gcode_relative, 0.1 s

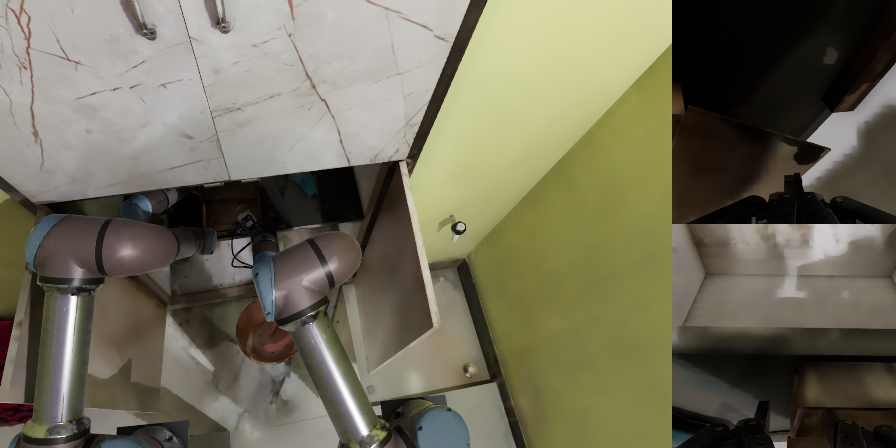R 671 53 791, 79 8 -60, -10 99 0, 46. L 811 228 853, 70 -45 -55, 70 58 42, 0. Camera 52 -32 2183, 38 -10 -92, -9 -99 7

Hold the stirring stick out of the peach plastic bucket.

T1 G91 G1 X-13.2 Y-6.3 Z15.8 A-0.5 B1.5 C0.5 S47.7
T2 G91 G1 X0.0 Y0.0 Z0.0 A0.0 B0.0 C0.0 S0.4
